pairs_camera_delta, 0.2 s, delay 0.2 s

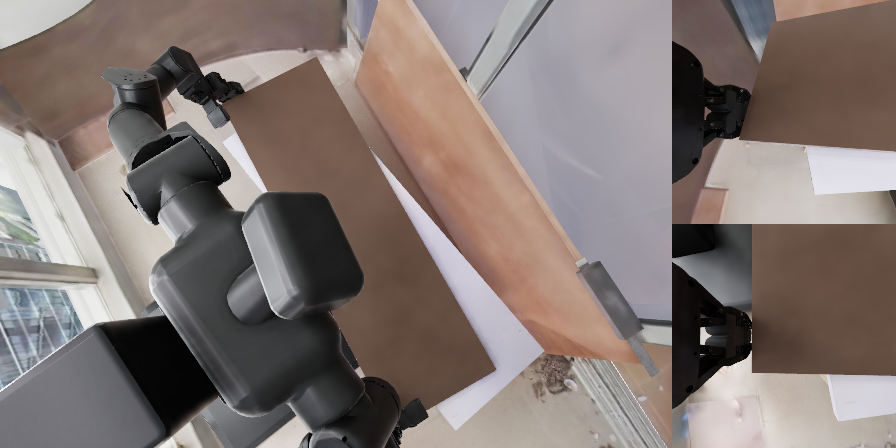R 113 529 1259, 6 12 99, 47 87 -14, 0. L -316 -413 1413, 34 -14 93, -79 49 36, 0. Camera 1325, 0 -16 -99

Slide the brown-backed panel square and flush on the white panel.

R: position x=+39 y=-4 z=+1 rotation rx=+0.0 ry=-0.1 rz=-1.7 | L: position x=+5 y=+26 z=-4 rotation rx=-4.1 ry=+2.5 rz=-0.3
